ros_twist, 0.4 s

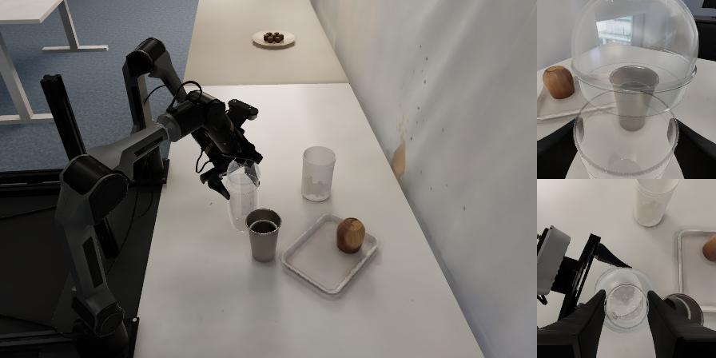R 296 34 253, 32 40 -86, 73 -68 -4, 39. L 289 58 137, 48 -82 -30, -86 -50 -1, 86. Camera 299 -783 851, 6 77 -63, 100 -7 1

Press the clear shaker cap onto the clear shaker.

right_twist: {linear: {x: -0.008, y: 0.033, z: -0.022}, angular: {x: -0.06, y: -0.01, z: 0.11}}
right_gripper: {position: 0.000}
left_twist: {linear: {x: 0.000, y: 0.000, z: 0.000}, angular: {x: 0.00, y: 0.00, z: 0.00}}
left_gripper: {position: 0.045}
